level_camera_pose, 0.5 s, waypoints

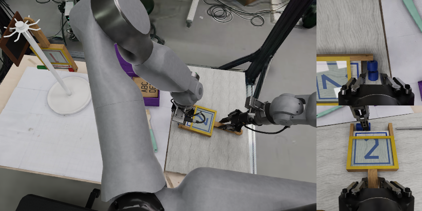R 269 852 351, -50 85 16, 32 1 95, 22. L 105 856 391, 4 99 13, -95 0 32, 31. Camera 872, 0 88 47, 100 0 0
R567713338450585516532501595022 L526714348504599513405500532031

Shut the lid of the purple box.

R567713338450585516532501595000 L521691360505599513405500532000
